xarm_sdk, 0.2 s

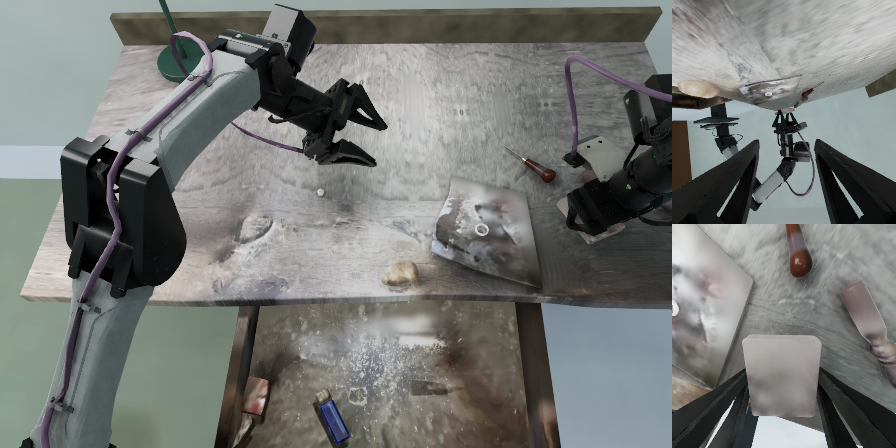R 402 -309 56, 18 8 -98, 44 -90 1, 60. L 469 22 138, -9 -83 -55, 95 -24 22, 56. Camera 19 29 672, 50 7 -86, 5 -100 -5
right.set_servo_cartesian([401.9, -309.3, 55.6, 179.7, -11.5, 26.3])
right.set_gripper_position(570)
left.set_servo_cartesian([469.0, 22.0, 138.3, 158.4, 54.0, 58.0])
left.set_gripper_position(532)

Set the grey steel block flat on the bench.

right.set_servo_cartesian([417.5, -303.6, 46.2, 179.6, -16.0, 27.4])
right.set_gripper_position(184)
left.set_servo_cartesian([469.1, 22.0, 138.3, 158.6, 54.1, 58.2])
left.set_gripper_position(535)
